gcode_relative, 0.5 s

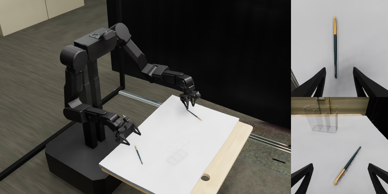R 560 -240 69, 93 -2 -36, -2 -100 0, 99. L 669 228 57, 30 -11 -95, -35 -94 0, 48. Base. Camera 1350 -1280 1243, -47 68 -56, 83 56 0

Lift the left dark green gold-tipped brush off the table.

T2 G91 G1 X-0.7 Y2.0 Z-2.4 A0.1 B0.5 C0.0 S47.5
